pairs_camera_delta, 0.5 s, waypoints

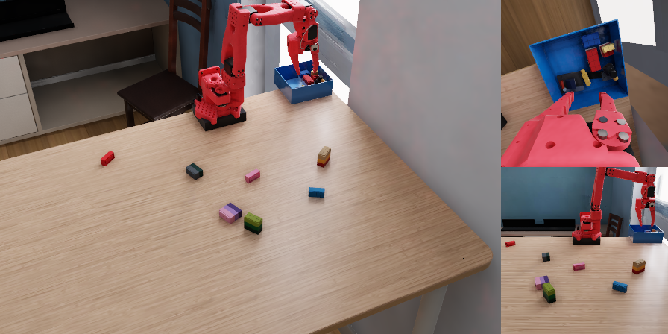R 128 -228 1493, 4 75 66, 99 -11 6, 30. Camera 857, 0 -77 -64

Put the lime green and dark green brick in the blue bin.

position x=-22 y=+73 z=-88 rotation rx=+2.7 ry=+31.5 rz=+18.2 grip=-1
